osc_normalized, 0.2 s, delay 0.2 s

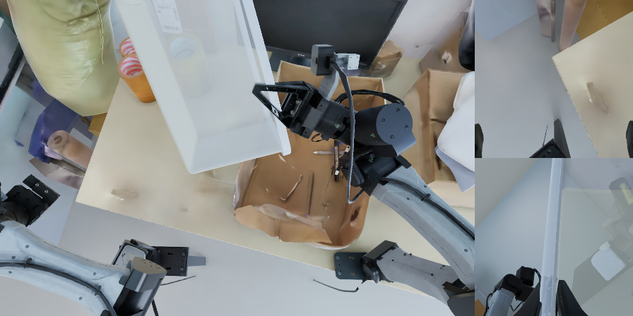R 257 -8 471, 23 90 36, 74 8 -67, 10. L 96 484 292, 31 41 -86, 80 -60 0, 98. Camera 2 -4 852, 35 8 -93, 2 -100 -7

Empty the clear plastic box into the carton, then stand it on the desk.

[-0.020, 0.138, -0.046, -0.127, -0.074, 0.027, 1.00, 0.000, 0.000, 0.000, 0.000, 0.000, 0.000, -1.00]
